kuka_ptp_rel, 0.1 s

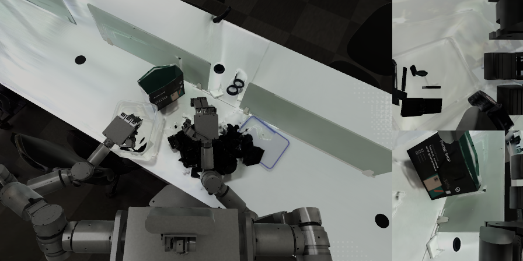R joints -103 124 -153 94 45 42 94, 498 -17 369, 58 44 -68, -80 46 -38, 54, tips -59 -60 141, -72 -121 139, -49 -140 138, -6 -90 63. L joints -139 -32 -11 123 45 -33 85, 453 266 244, 7 -11 -99, 99 -14 9, 8, tips -57 96 113, -57 115 114, -27 119 111, -11 105 32. Camera 46 -25 1348, 35 -1 -94, 2 -100 1

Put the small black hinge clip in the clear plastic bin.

R: GRIP(56.5)
L: PTP_REL {A1 0.18, A2 -0.03, A3 0.00, A4 -0.11, A5 0.06, A6 -0.21, A7 0.11}
L: GRIP(6.2)
